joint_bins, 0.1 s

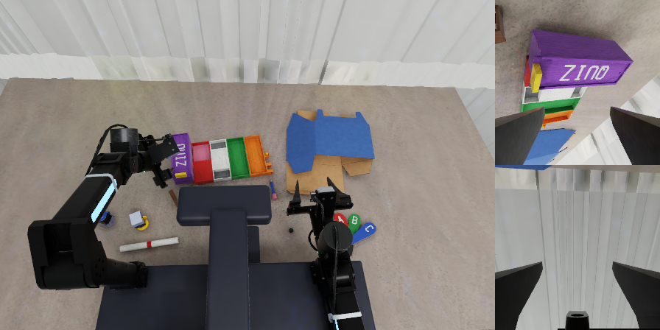R joints 5 2 0 0 1 0, 244 -228 231, 100 8 -3, -8 100 -2, 84. L joints 0 84 52 -25 21 64, 361 203 174, 53 -33 -78, 82 45 37, 67. Camera -97 -32 945, 49 -2 -87, -2 -100 1

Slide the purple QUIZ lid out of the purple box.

128 128 128 128 128 128 255 121 145 148 109 119 142 188
